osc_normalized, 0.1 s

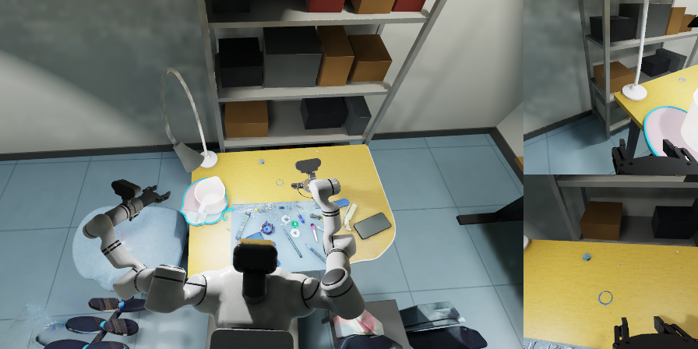R 495 -183 97, 53 15 -84, 24 -97 -2, 45. L 424 410 117, 74 -33 -58, -39 -92 2, 62. Camera -152 -3 1195, 53 -1 -85, 3 -100 3

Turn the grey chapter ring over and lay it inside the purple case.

[0.015, 0.055, 0.006, 0.007, 0.011, 0.014, -0.44, 0.000, 0.000, 0.000, 0.000, 0.000, 0.000, -1.00]
